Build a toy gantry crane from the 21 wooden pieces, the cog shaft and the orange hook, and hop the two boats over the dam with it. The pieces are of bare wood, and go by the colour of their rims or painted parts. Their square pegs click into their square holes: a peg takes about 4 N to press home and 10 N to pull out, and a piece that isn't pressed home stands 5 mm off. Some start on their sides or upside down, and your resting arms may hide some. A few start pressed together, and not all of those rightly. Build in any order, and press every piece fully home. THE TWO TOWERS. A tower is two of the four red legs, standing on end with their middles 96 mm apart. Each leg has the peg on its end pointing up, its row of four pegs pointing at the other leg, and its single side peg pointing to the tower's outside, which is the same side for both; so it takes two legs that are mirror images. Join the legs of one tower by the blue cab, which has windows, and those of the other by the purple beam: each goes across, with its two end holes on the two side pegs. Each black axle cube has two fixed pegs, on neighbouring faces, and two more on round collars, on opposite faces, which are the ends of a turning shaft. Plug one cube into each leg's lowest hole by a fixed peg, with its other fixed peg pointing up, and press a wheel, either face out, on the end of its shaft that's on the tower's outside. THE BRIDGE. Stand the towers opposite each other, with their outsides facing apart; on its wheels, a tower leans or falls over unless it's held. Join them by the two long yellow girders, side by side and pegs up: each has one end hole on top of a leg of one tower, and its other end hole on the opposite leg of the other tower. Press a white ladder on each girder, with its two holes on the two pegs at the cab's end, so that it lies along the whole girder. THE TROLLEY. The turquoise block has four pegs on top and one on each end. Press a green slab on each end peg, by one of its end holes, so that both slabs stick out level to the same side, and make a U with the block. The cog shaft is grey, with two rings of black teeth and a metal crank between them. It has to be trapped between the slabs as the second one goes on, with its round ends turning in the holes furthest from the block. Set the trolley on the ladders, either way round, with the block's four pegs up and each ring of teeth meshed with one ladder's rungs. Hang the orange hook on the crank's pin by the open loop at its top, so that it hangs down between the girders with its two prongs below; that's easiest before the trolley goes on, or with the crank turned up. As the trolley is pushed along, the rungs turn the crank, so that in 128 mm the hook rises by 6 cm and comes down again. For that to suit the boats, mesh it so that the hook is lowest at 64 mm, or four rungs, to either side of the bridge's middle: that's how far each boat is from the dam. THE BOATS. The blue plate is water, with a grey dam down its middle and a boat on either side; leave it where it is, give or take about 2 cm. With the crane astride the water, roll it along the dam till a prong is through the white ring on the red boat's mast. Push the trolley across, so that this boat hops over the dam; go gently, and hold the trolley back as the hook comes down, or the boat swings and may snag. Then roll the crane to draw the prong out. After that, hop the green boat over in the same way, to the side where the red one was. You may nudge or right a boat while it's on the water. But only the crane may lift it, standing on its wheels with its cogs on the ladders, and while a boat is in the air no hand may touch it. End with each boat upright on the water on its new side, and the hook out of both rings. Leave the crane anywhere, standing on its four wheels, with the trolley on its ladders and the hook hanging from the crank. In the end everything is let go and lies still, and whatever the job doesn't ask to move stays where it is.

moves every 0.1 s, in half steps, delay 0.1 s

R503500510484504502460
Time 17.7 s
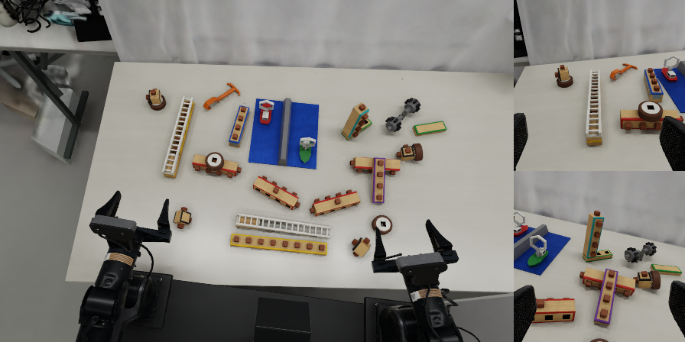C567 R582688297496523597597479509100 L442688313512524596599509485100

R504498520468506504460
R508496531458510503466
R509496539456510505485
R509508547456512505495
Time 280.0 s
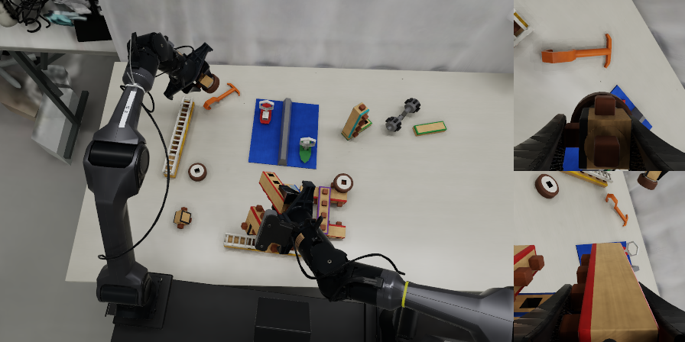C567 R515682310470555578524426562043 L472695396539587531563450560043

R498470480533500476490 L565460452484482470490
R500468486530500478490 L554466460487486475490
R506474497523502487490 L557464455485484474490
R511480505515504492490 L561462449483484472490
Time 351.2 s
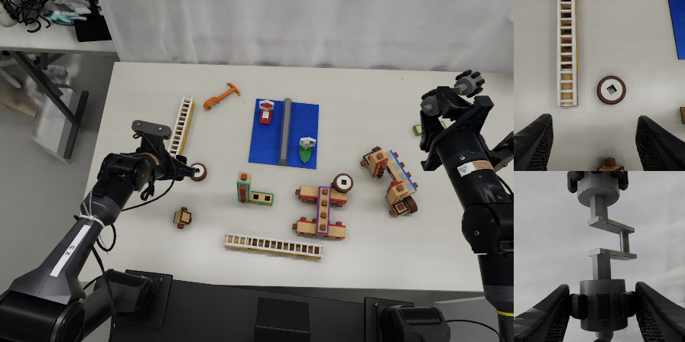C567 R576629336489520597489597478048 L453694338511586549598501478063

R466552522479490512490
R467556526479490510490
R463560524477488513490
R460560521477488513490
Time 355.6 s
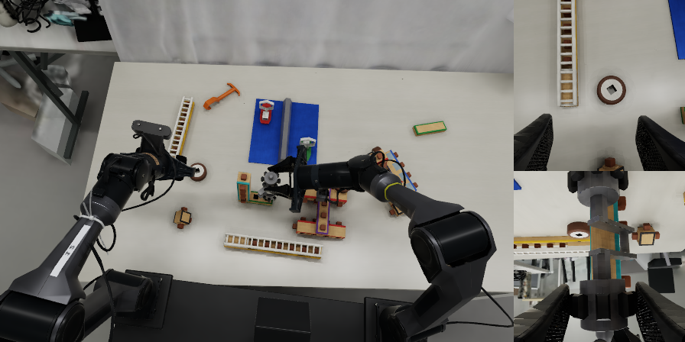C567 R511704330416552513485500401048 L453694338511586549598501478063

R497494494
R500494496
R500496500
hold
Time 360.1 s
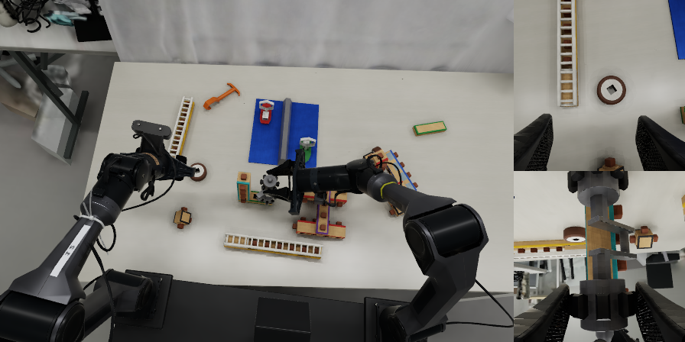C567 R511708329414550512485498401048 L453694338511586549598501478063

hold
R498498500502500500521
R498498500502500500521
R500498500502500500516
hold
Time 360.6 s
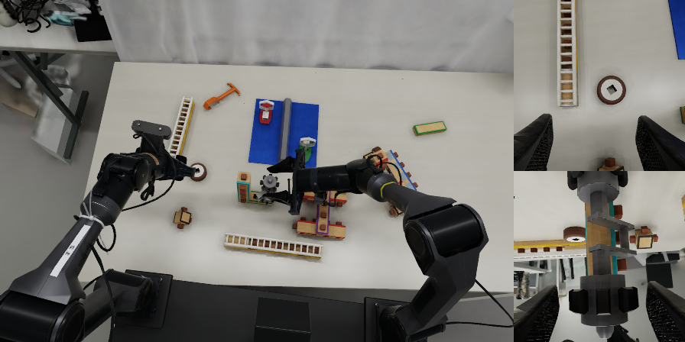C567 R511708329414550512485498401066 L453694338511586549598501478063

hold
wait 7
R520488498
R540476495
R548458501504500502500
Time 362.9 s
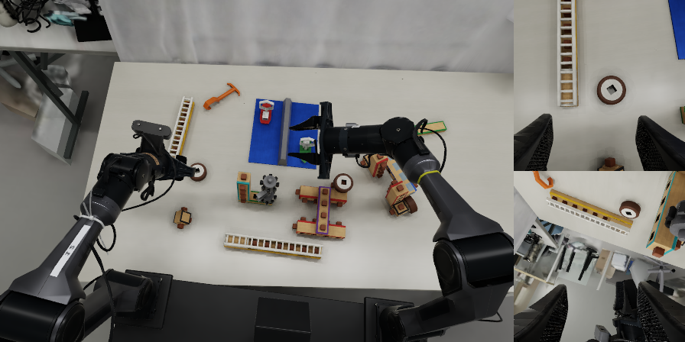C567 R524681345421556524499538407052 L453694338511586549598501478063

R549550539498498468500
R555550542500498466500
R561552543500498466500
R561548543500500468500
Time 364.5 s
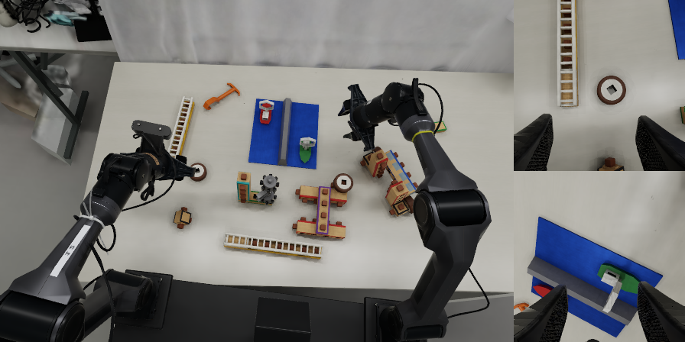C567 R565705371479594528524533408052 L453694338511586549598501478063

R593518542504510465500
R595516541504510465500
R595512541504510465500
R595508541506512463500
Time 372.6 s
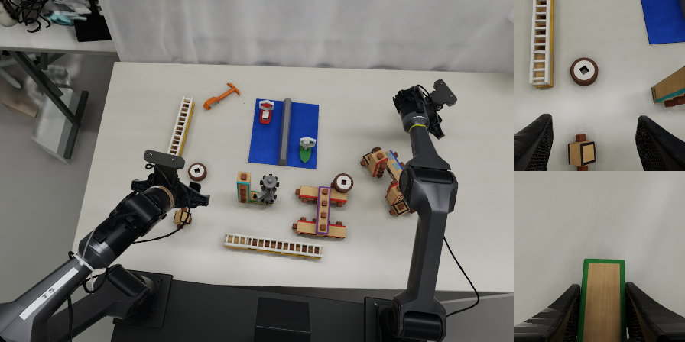C567 R633729389562576522540494408032 L463693321514581557597500477063

R436484499483474510490 L511494458515498488500
R432482500485472510490 L510494465514496484500
R423480499483468512490 L512492466518500480500
R435482497485472510490 L509494475514500482500
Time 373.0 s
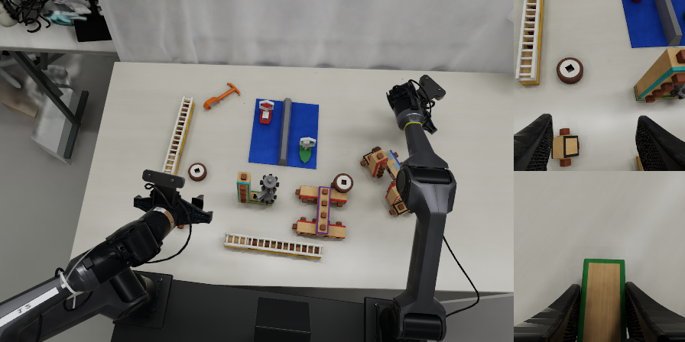C567 R623727390553581524555489417032 L466692314522573564597493475063

R429478496487470510490 L508492481514500478500
R421476495485466510490 L512488481515502474500
R435480493487472510490 L510490485512502479500
R429478494489470509490 L511488487509500475500
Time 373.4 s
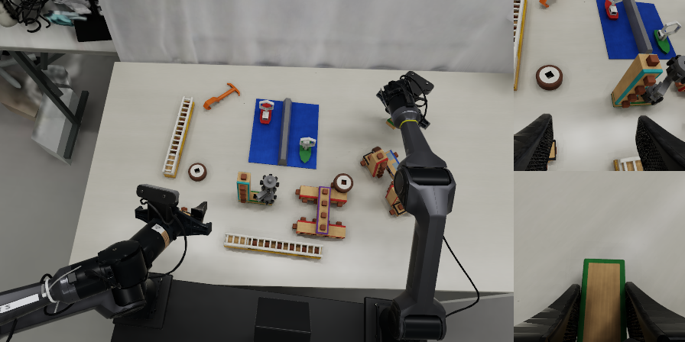C567 R611724390544586527569487429032 L469690310534563569594479473063

R420478491487466512490 L513486486511504473500
R435482491489470509490 L511488489509504477500
R430478490491468509490 L511488491507504475500
R422474487491466509490 L513484488507506471500
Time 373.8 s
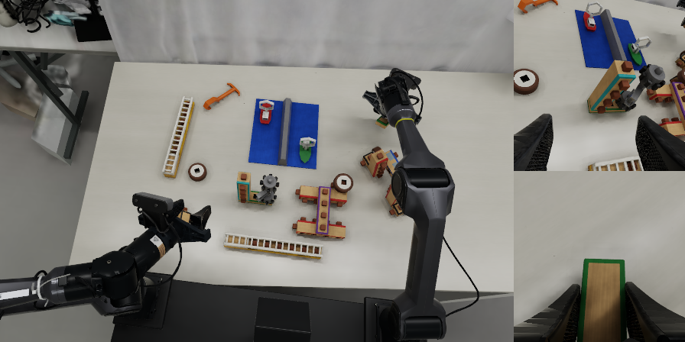C567 R601722389535589528580487441032 L472688308546554570589466468063

R432478490493470509490 L511488491505504475500
R426476488493466509490 L504492498502500486500
R420474485491464511490 L498496504
R434478487493470509490 L496498504
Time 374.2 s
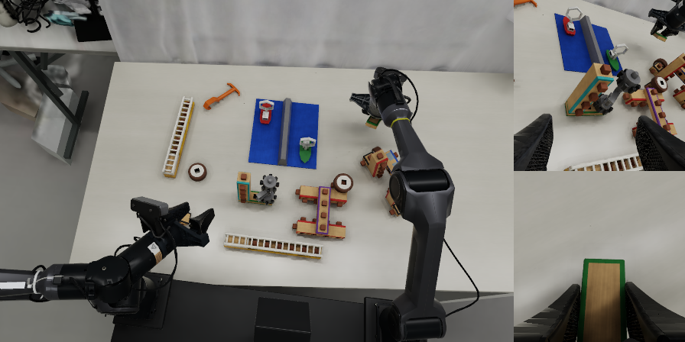C567 R590718387526592530590488458032 L474686306553548569583457466063

R432474484495468509490 L496498504
R423472481495464509490 L495500507
R434476483495468509490 L496500504
R427472482497466510490
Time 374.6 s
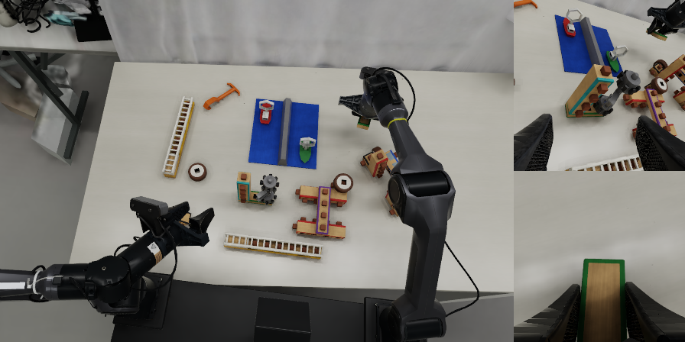C567 R579715385516594531596492475032 L473686307553548570584457466063

R423470477495462511490
R435474479497468508490
R433470477497466508490
R424468472497464510490
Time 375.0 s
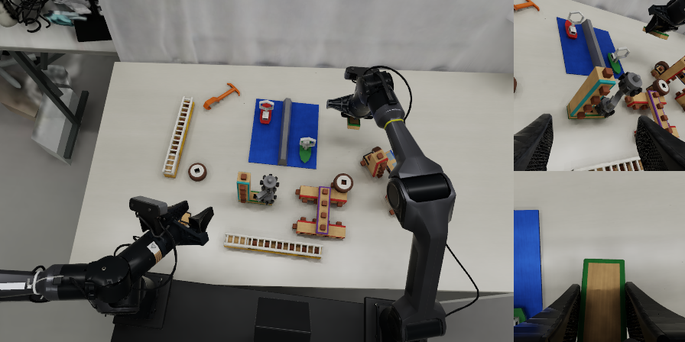C567 R569711382507595531600496492032 L473686307553548571584458466063

R435472475499468508490
R430470472499466510490
R426468468499464510490
R437472473499468510490
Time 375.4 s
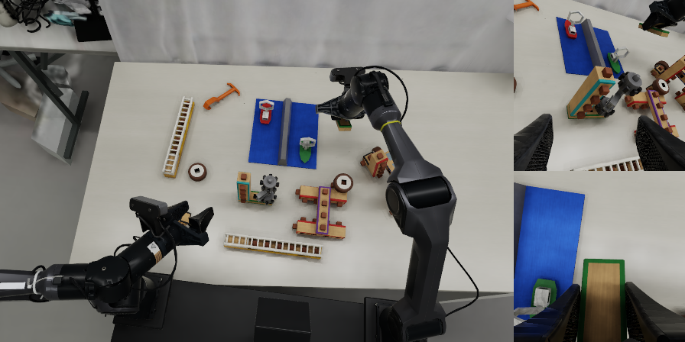C567 R559707379497595531599500511031 L473686307553548570584458466063

R436468469501466510490
R427466464501462512490
R438470469501468510490
R434466467503466510490
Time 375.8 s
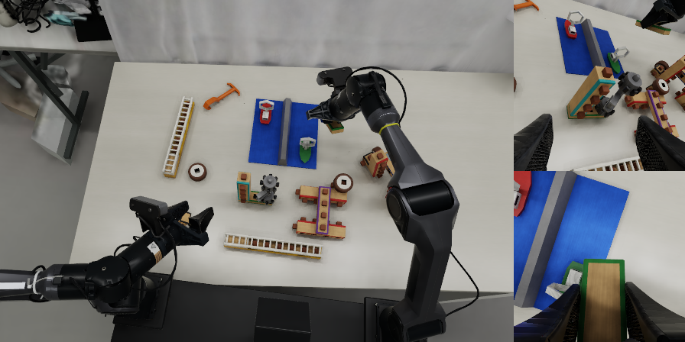C567 R549703374486595530596505529031 L473686307553548570584458466063

R429464462503464512490
R442470466503468510490
R437466463503466510490
R433462457505464511490
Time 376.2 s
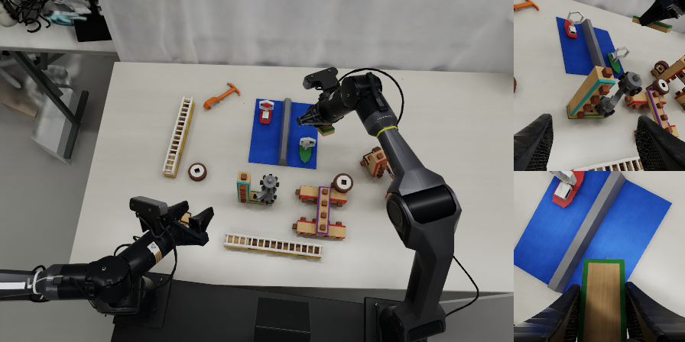C567 R540698370477593528589508546031 L473686307553548570584458466063

R443468462505468509490
R439464459505466511490
R434460455508464513490
R445466462505470511490
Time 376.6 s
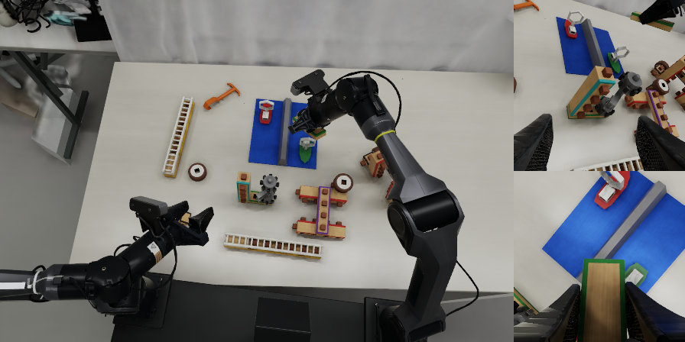C567 R531693364468591526578511561031 L473686307553548570584458466063

R443462458507466511490
R438458451510464513490
R449464458507468511490
R444460454508468513490
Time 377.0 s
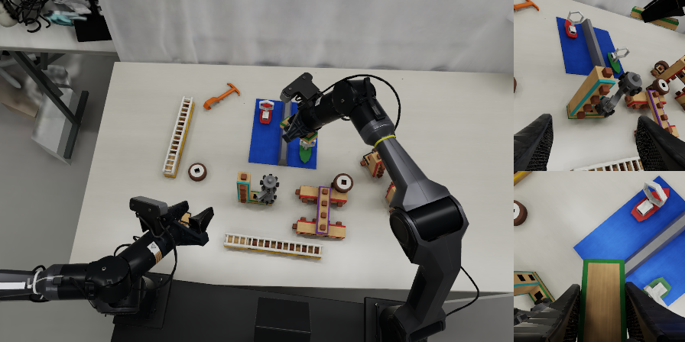C567 R523688358458588523566511575031 L473686307553548570584458466063

R440456449510464515490
R451462455507470511490
R450460451510468513490
R445456444512464515490
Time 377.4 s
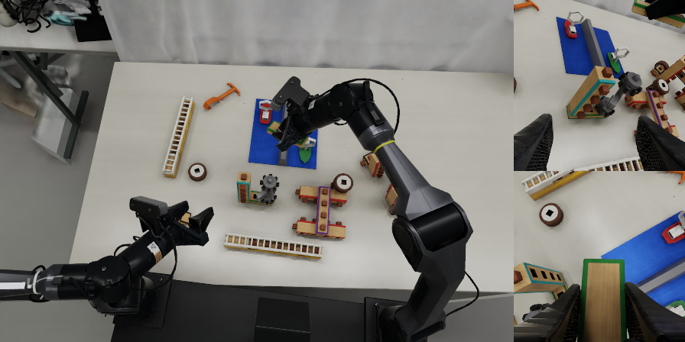C567 R516683352450585520552511585031 L473686307553548570584458466063

R454462451510470513490
R452456447512468515490
R449454443512466517490
R458460450510470513490
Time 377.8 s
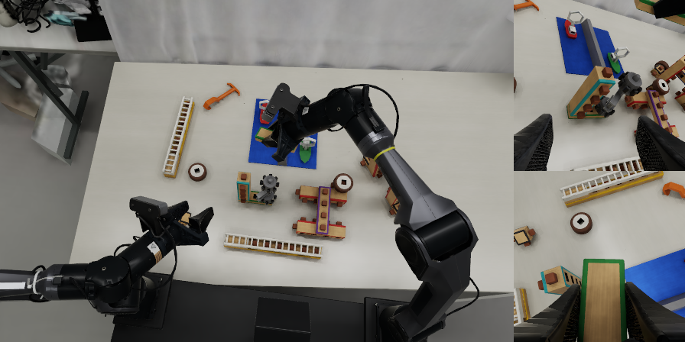C567 R509677344442580516536508593031 L473686307553548570584458466063

R456458447512468515490
R453454437514466517490
R462462448512472515490
R461498456510474515490
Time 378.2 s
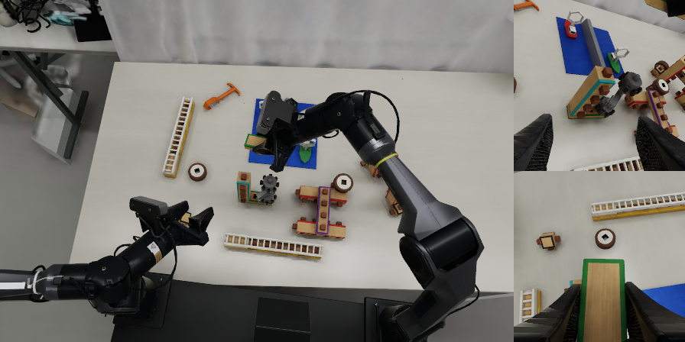C567 R503672338435576511521503598031 L473686307553548570584458466063

R459534462510476517490
R469536473508482513490
R481546488505490509490
R487550495503498508490
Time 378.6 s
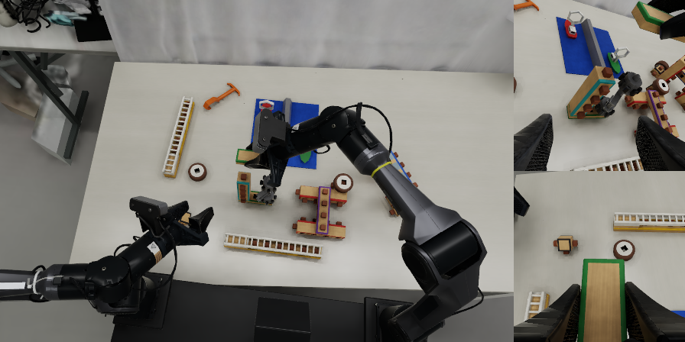C567 R499678332430572506509501600031 L473686307553548570584458466063

R492556499
R494554501
R492532501
R492526499
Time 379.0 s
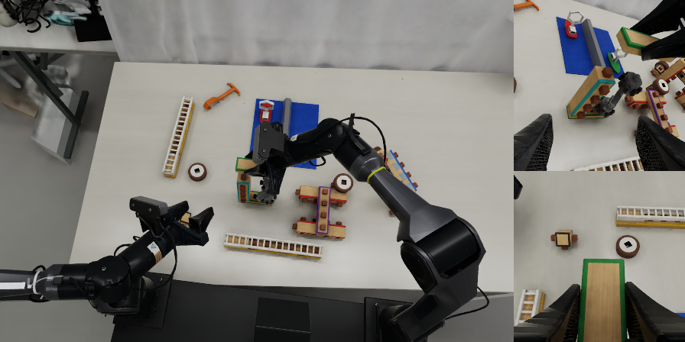C567 R498687331429570506508500600031 L473686307553548570584458466063

R494526499500500502490
R496528498
R496526498
R494522499
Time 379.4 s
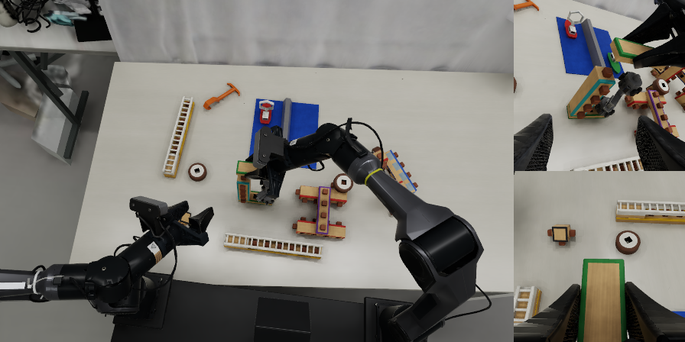C567 R499691331430571506508499600031 L473686307553548570584458466063

R494520499
R494518499
R496520498
R496516498498502502490
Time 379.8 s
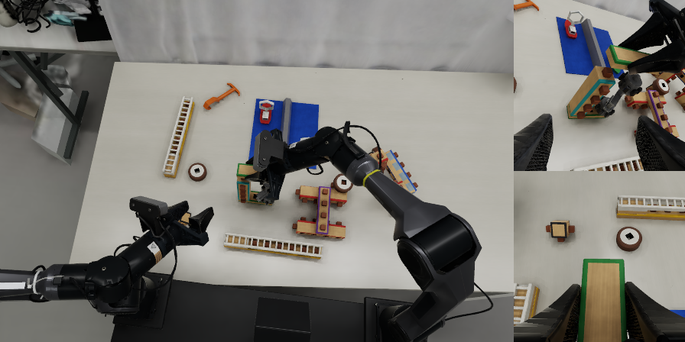C567 R499694331429571506508499600031 L473686307553548570584458466063

R494510499
R494504499
R494502499
R494502499
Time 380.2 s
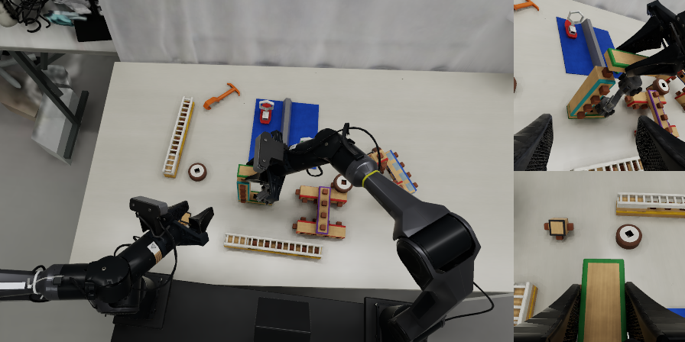C567 R499695331430571507508498600031 L473686307553548570584458466063

R494502499
R496502498
hold
hold
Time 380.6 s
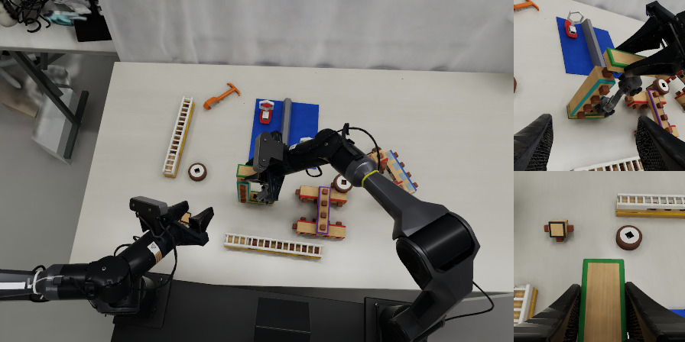C567 R499695331429570507509499600031 L473686307553548570584458466063

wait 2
R500502496
R499502494
R498504496
R498504498
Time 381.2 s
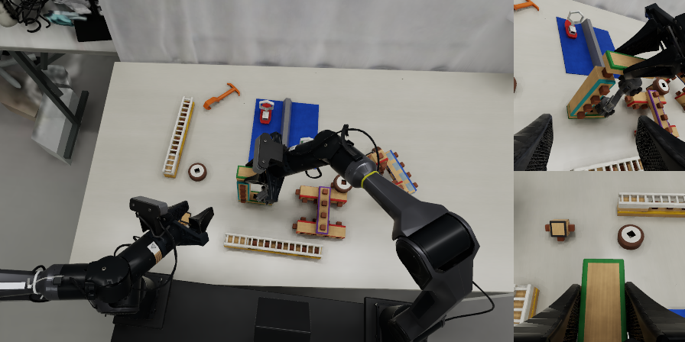C567 R498696330429570506509500600031 L473686307553548570584458466063

R500506500
R500508500
R500506500
hold
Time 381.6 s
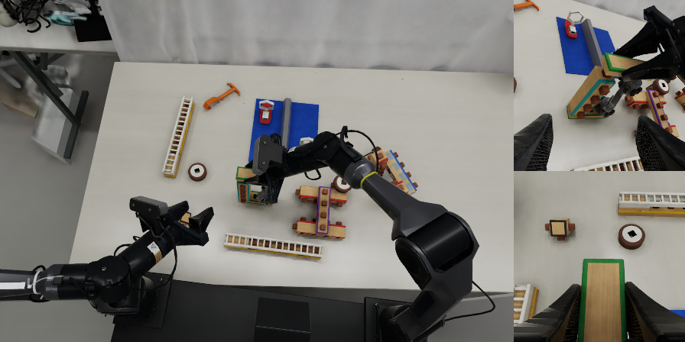C567 R498697330429570507509500600031 L473686307553548570584458466063

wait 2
R500502500
R502504502
R502504502
R500506502
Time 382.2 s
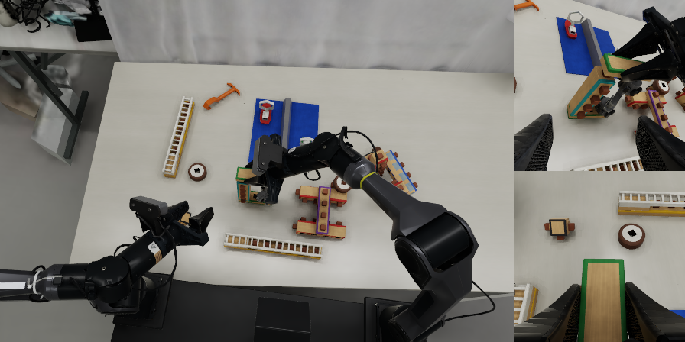C567 R498698330429570507509499600031 L473686307553548570584458466063

R500506500
R500506500
R500506500
R500506500
